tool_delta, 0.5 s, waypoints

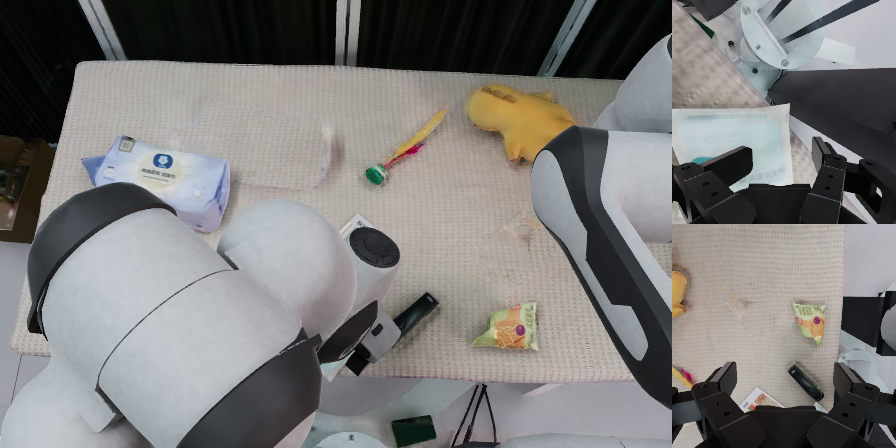R 318 745 323, 1 100 -2, -3 -2 -100, 85. L -13 1043 195, -23 94 -26, -62 -34 -70, 55. Camera 1058, 2 92 39, 100 -2 0

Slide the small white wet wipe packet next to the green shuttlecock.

L503468489500498505501
